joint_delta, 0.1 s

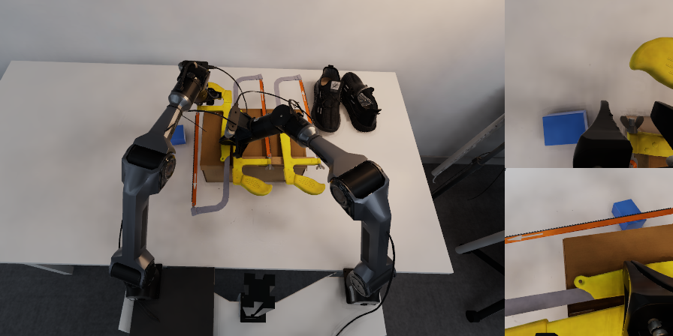R joints 34 116 -93 56 47 -82, 372 95 146, 10 75 -65, 99 -12 1, 0. L joints -21 127 -124 16 68 -21, 532 188 138, 41 13 -90, 5 -99 -12, 49. Camera -105 16 886, 46 -1 -89, 2 -100 2

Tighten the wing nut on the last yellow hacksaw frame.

L496505493502499507501
